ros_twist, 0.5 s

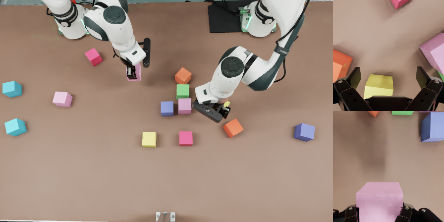R 354 -140 141, 2 1 -100, 100 1 2, 57. L 536 204 100, 7 -5 -100, -55 -83 0, 88. Camera 855 42 1027, -33 -3 -94, -1 100 -3

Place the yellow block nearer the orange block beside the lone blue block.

right_twist: {linear: {x: -0.038, y: 0.082, z: -0.021}, angular: {x: 0.00, y: 0.00, z: 0.01}}
right_gripper: {position: 0.017}
left_twist: {linear: {x: -0.045, y: 0.086, z: -0.023}, angular: {x: 0.06, y: 0.06, z: -0.10}}
left_gripper: {position: 0.088}
